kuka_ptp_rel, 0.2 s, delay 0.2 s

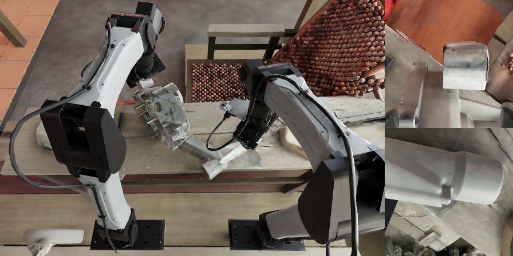R joints 11 91 73 -76 6 -39, 261 -169 124, -4 -12 -99, 77 -64 5, 81. L joints -10 114 110 -71 -17 -46, 439 169 180, 31 25 -92, 61 -79 -1, 70. Camera -7 6 696, 46 1 -89, 0 -100 -1

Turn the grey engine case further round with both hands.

R: PTP_REL {A1 0.14, A2 -0.10, A3 -0.13, A4 0.15, A5 0.15, A6 22.73}
R: GRIP(80.1)
L: PTP_REL {A1 -0.10, A2 -0.08, A3 -0.13, A4 -0.05, A5 -0.01, A6 0.12}
L: GRIP(69.5)
